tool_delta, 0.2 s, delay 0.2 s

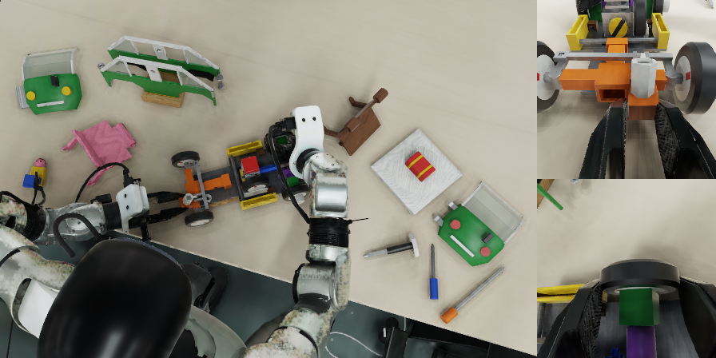R 20 894 359, -42 63 65, 90 34 26, 52. L -157 899 239, 93 24 26, 26 3 -96, 19. Camera 928, 0 95 30, 100 0 0

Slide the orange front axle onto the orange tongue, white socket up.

R500500500500500500459 L507500498500500498481
